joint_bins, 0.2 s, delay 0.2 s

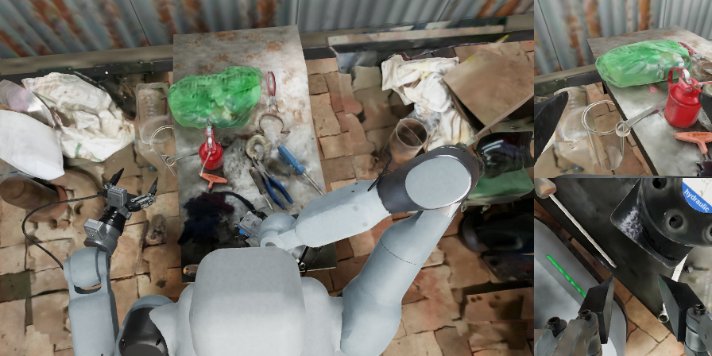R joints 73 68 -93 141 165 -27 39, 198 -29 145, 6 9 -99, 80 -59 -1, 38. L joints 99 -62 -72 -135 -37 35 27, 417 319 229, 92 -28 -27, -30 -95 -2, 101. Camera 8 -21 1276, 34 -2 -94, -3 -100 0

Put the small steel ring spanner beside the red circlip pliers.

120 118 110 129 113 136 130 98 128 128 128 128 128 128 128 255
